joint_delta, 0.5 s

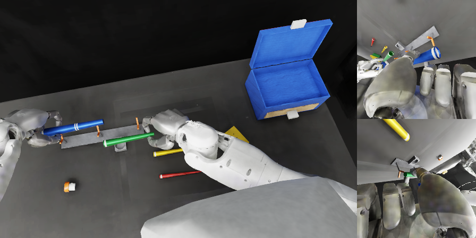R joints 48 -17 27 74 -121 5 -17, 484 89 93, 9 53 -85, -99 -1 -12, 11, tips -37 -85 194, -35 -102 192, -19 -77 100, 0 -79 94, 19 -84 81. L joints 70 -52 9 57 -105 9 17, 542 355 117, 0 -20 -98, 100 1 -1, 23, tips -42 82 195, -40 112 196, -17 76 101, 2 78 95, 22 81 85. Camera 191 52 875, 38 -8 -92, -20 -98 0

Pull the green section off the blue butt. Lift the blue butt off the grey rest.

R430523438489510438486489t500500500r500500500 L500500500500501500500477r500500500l500500500
